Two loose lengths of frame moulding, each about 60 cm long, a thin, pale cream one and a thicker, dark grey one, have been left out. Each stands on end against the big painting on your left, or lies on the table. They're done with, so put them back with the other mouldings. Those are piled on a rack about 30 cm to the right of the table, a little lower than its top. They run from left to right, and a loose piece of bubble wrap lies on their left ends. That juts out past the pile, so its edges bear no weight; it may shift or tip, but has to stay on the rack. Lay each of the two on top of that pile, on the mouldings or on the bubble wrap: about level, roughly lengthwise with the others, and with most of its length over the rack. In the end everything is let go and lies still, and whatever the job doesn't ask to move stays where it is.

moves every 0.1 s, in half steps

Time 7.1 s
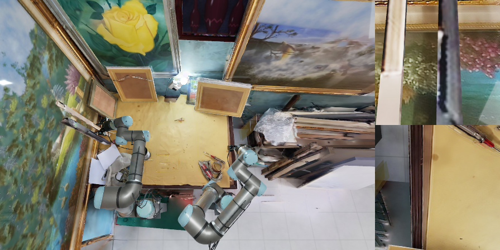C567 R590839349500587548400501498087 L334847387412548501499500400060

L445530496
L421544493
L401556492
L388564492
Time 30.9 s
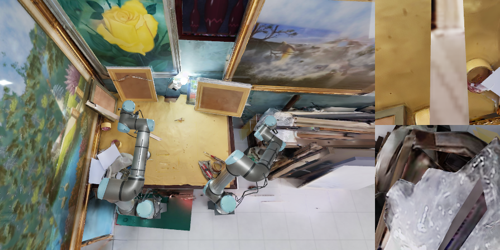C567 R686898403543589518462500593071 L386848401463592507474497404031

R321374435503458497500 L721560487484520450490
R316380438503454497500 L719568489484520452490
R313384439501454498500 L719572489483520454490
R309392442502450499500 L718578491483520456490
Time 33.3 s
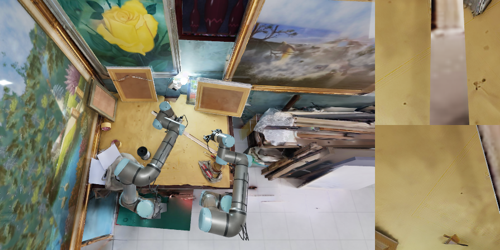C567 R540862379467583544419498442071 L487886398528594479442499419031

R319498486504428501500
R354500487504442501500
R382500491504454501500
R423500494502470501500
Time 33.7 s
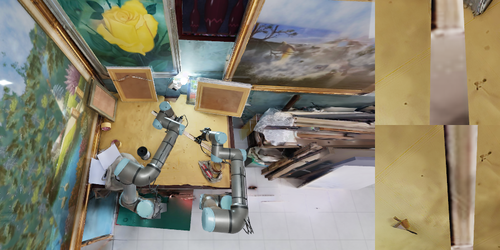C567 R522862377456583535437500423071 L487886398528594480442500419031

R451500497502482501500
R473500499500490500500
R487498501
R494498500
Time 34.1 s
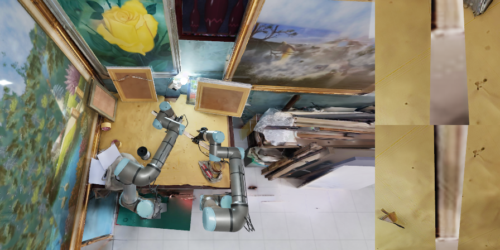C567 R517862377454582533441500419071 L487886398528594480442500419031

hold
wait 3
R492512508
R482526512
R467552522
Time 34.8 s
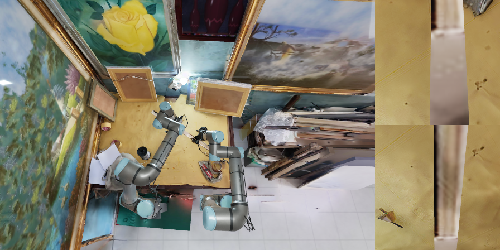C567 R516862378454582533442500419071 L487886398528594480442500419031

R455574529501500502500
R443594536
R435606540
R438602539
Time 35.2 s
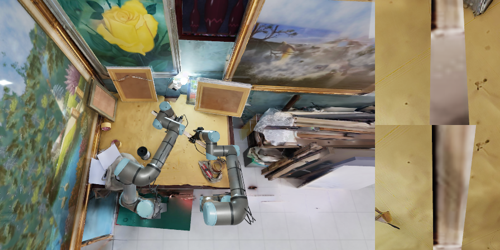C567 R511871381453582533442500419071 L487886398528594480442500419031

R445596535
R455580529
R462568525
R475548516
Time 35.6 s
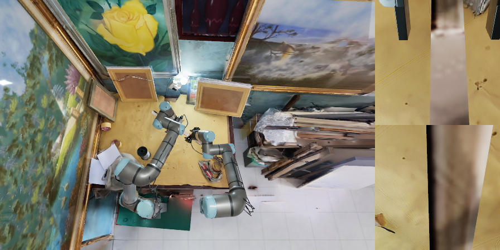C567 R504881385453582533442500419071 L487886398528594480442500419031

R485532510
R492518506
R495510503
R498506501
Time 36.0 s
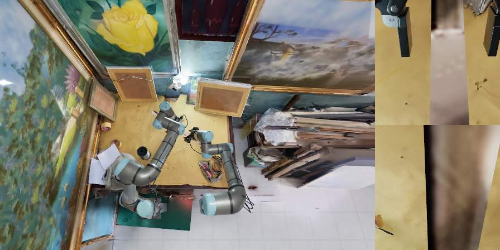C567 R502885387453582533442500419071 L487886398528594480442500419031

hold
hold
R500502500500500500460
R502502499500500500460
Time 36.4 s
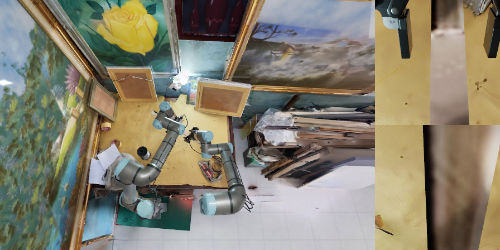C567 R502885387453582533442500419071 L487886398528594480442500419031

R502502499500498500460
hold
R501500498500498500460
R501500498500500500460
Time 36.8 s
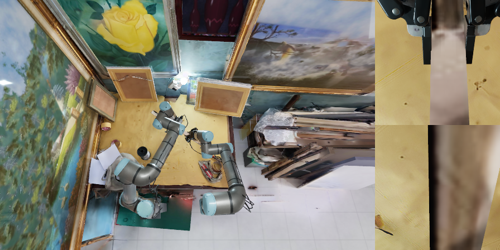C567 R502885387453582533442500418031 L487886398528594480442500419031

R501500498500500500468
R500500500500500500468
R500500500500500500469
hold
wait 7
